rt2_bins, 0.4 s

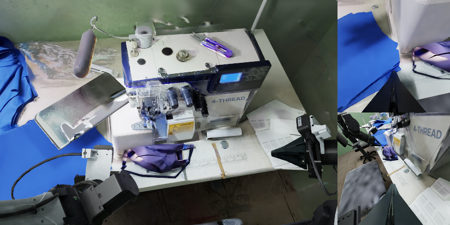R 186 -338 113, 29 83 -48, 89 -42 -19, 0. L 233 81 21, 70 -11 -71, -15 -99 0, 0. Camera -16 11 709, 50 -15 -85, -17 -98 8

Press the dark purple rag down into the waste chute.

0 128 128 128 128 128 128 255 145 112 127 125 109 138 255
